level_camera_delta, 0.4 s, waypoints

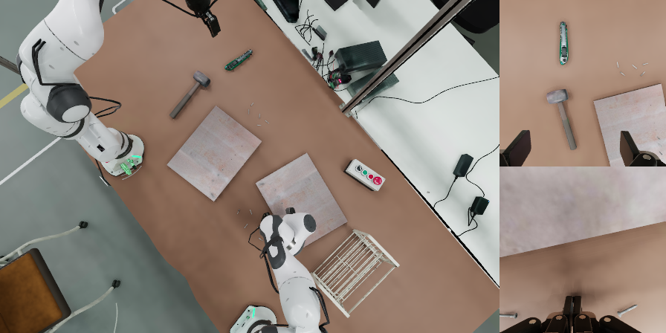R 58 1342 -148, -48 87 -13, 27 0 -96, 5. L -144 850 569, 5 100 -2, 60 -5 -80, 88. Camera 1357, 0 99 11, 100 0 0

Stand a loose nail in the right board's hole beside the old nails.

R511469506515479508495
